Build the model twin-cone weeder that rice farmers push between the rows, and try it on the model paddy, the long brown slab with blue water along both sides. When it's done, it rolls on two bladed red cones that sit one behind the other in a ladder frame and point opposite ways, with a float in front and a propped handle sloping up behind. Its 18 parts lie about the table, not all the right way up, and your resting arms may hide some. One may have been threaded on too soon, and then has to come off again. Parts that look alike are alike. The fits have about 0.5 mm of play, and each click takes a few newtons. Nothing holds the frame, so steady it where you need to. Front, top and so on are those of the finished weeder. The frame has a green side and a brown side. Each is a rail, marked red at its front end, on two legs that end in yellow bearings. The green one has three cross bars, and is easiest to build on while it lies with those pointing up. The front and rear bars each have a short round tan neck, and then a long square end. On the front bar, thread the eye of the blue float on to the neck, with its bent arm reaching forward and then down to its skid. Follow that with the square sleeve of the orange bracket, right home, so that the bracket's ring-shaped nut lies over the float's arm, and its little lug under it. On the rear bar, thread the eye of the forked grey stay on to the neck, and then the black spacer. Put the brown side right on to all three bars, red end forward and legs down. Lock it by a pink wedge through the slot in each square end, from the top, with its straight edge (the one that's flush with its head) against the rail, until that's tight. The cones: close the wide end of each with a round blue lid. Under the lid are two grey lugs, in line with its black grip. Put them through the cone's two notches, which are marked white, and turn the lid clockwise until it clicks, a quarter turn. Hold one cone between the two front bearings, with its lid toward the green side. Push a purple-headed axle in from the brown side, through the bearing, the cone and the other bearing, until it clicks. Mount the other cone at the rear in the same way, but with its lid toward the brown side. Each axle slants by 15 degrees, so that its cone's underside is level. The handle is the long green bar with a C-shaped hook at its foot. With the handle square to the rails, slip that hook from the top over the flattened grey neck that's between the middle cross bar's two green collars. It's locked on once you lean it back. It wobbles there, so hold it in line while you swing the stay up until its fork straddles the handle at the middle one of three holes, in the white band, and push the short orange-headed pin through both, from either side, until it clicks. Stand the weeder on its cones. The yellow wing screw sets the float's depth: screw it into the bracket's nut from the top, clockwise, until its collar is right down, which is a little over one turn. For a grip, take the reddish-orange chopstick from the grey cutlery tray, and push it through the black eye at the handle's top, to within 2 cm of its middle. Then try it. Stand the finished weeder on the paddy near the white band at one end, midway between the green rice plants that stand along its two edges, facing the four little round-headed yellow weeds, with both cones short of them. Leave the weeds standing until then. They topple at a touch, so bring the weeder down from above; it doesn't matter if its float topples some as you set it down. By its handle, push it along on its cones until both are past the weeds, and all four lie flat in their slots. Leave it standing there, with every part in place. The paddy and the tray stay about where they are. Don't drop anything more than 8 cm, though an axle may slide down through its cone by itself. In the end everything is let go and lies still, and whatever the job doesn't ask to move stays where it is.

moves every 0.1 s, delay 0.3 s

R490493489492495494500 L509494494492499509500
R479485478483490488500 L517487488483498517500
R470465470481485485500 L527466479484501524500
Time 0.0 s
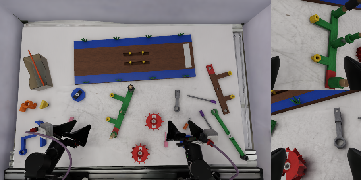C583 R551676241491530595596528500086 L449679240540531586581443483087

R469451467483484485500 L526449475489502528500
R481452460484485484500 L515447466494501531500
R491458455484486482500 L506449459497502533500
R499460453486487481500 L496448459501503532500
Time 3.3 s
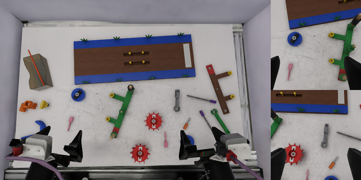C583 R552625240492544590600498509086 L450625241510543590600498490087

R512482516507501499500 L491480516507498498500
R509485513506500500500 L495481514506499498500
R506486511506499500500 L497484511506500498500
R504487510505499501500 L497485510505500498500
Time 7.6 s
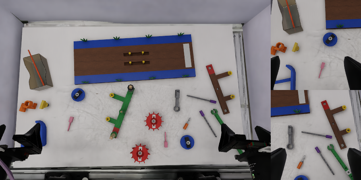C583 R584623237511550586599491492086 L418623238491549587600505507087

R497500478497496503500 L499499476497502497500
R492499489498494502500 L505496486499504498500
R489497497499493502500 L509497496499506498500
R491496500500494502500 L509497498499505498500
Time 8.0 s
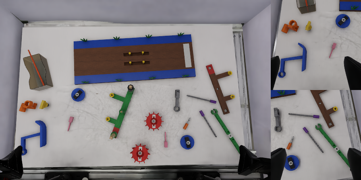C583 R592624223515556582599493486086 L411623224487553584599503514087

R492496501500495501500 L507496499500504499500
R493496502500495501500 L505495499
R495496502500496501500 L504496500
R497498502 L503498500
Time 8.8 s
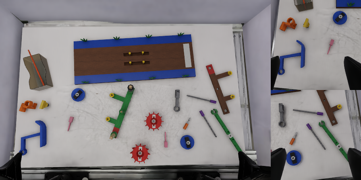C583 R589622222509556582600495493086 L413622222491554584600502509087

hold
hold
hold
R500514522492501506492 L503503528500501499500
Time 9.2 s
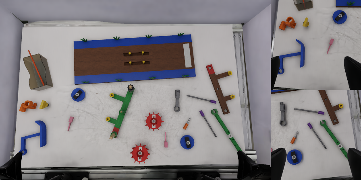C583 R589623222509557582600495493086 L413622222492554584600502509087

R500529544483501512492 L505507556500502498500
R495544561476500514487 L515516577498505497492
R493557570470501515492 L518525586496503497492
R487563563470502512488 L528532580496502498489
R481557553474503508492 L536533571498502498495
R475551544478503505487 L544532560500502499492
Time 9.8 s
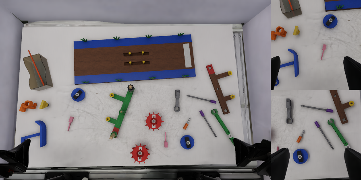C583 R586634238497574567600505498073 L419627239503559581600499497080

R472554540478503503492 L548529555502502499495
R470562535476504501487 L554534549501501500492
R468566530475504499492 L557539544500501500495
R466568523476503496487 L560543536500501500492
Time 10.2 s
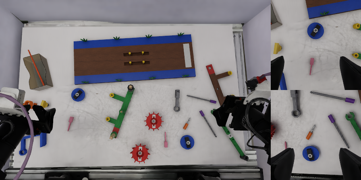C583 R579651253490589545599512498061 L432638257512565575599496487073

R465568517477502495492 L561543530500501500495
R467564509479502493489 L563543523501500500492
R470560505481502493494 L564543518502500500495
R477547501485502493493 L564546509502500501493
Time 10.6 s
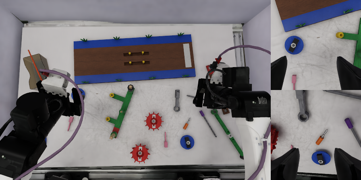C583 R568673262490598519599511497047 L453650268519568570597496477065

R483537498488501493500 L563547504502500501500
R492520497493502494500 L557545499502500501493
R498508497496502495500 L552543496502500501495
R502500497498502496500 L537536494501499502495
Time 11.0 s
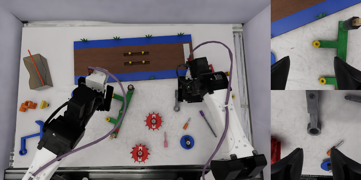C583 R556694264495600498600505499037 L479666271525571566595497468056

R504498497499502496500 L527530494501499502500
R504500495498502497500 L511519498502497502500
R504500494498502497500 L500511502502495501500
R503500494498502497500 L494507505502494501500
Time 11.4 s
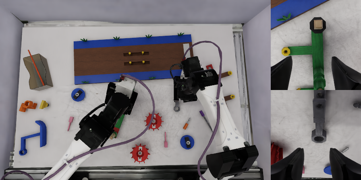C583 R555696265496600497600504499037 L495677268528573563592498462051

R502500494497501498500 L492506505502495501500
R502500494497501498500 L492507505502495501500
R501500495 L492507504502495501500
R500500497 L493506504501496501500
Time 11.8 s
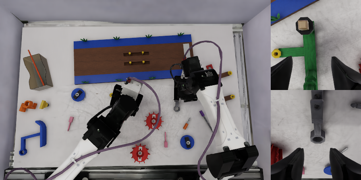C583 R556696265498600498600502497037 L498679267528573563592498461051

L495503503501497501500
L497499503
hold
R499501502
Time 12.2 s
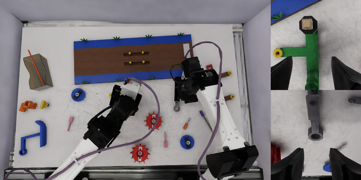C583 R556696264500600495600500496037 L497681267525572564593499464051

R499501502
hold
hold
hold
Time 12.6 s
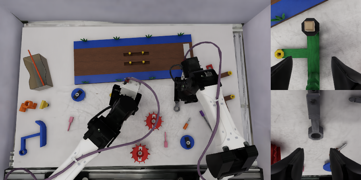C583 R556696264500600495600500496037 L496681268525571565594500465051

hold
L504508509500500499500
L507513516
L509517522501500498500
L508516523
L508508522502501497500
L510500519503501496500
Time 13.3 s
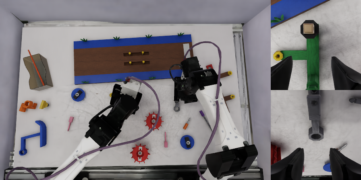C583 R556696264500600495600500496037 L497685270524573565594500465051

L511496517503502496500
L510494515503502497500
L510493515503502497500
L509493515503502497500
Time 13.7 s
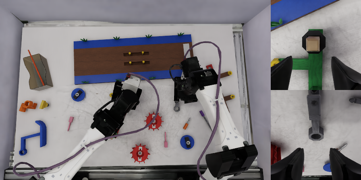C583 R556696264500600495600500496037 L497691273522573564594500467051

L508494515503502497500
L508495515502502498500
L508493513502502498500
L508490512502502497500
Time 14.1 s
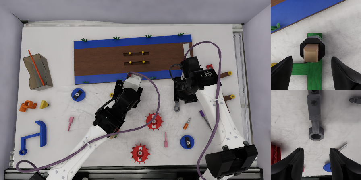C583 R556696264500600495600500496037 L498693275522573564594500467051

L507489509502502497500
L506488508502502497500
L506488508503502497500
L506488509503502497500
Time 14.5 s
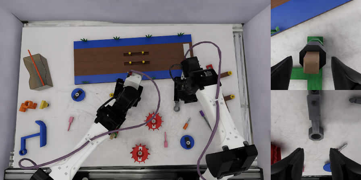C583 R556696264500600495600500496037 L498694276522574564594500467051

L505489508502502498500
L504492506
L503497502
L500503499
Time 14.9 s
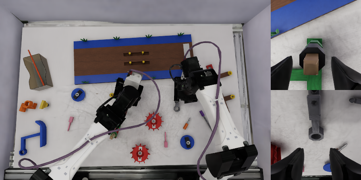C583 R556696264500600495600500496037 L499692278524572565594499466051

L499505498
L499504498
L499502498
L499502498
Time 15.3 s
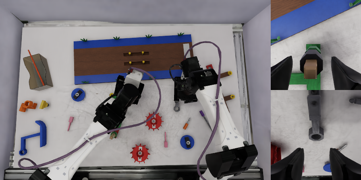C583 R556696264500600495600500496037 L500691279525571566594499465051

L499501498
L499501498
L499501498
L499501498
L499501498
L499501498
L499501498
L499501498
hold
L500501499500500500473
L500501499500500500473
L499500500500500500479
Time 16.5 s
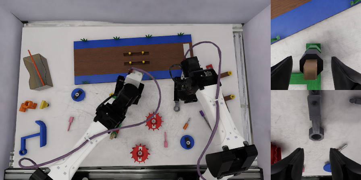C583 R556696264499600495600500496037 L500691279525572565594499465051

L499500500
hold
hold
hold
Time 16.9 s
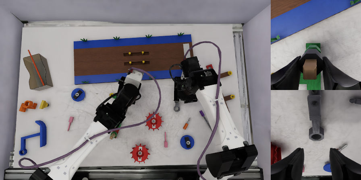C583 R556696264499600495600500496037 L500691279525572565594499465026

hold
L499498498
L498495498
L498491497499500501500
L498486498
L499481498500500500500
L500476499
L501476501
L502476502502500498500
L504477504504500497500
L505477505504500497500
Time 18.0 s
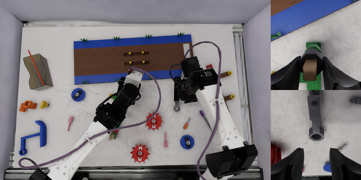C583 R556696264499600495600500496037 L498691277523574563594500465026

L505476506505500496500
L505476506505500496500
L505478506505500496500
L504481504504500497500
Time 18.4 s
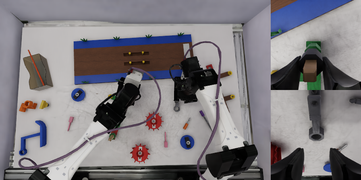C583 R556696264499600495600500496037 L498691277523575562594500465026

L502484503503500497500
L501490502
L500498501
L500503500
